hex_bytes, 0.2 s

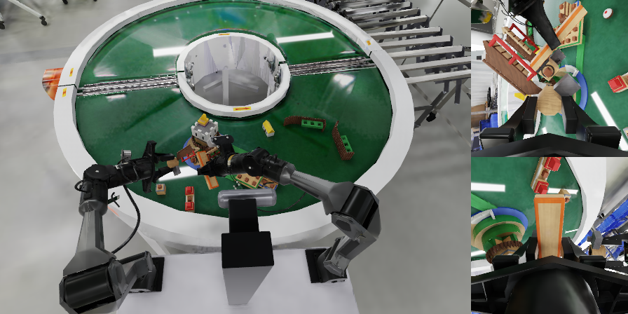R -78 717 448, -65 69 32, -73 -45 -52, 31. L -197 680 443, 65 51 56, -21 84 -51, 29. Camera 920, 1 82 57, 100 -1 0

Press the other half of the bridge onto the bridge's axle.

800800800800800800FFF83B81882A8108277F8FFF
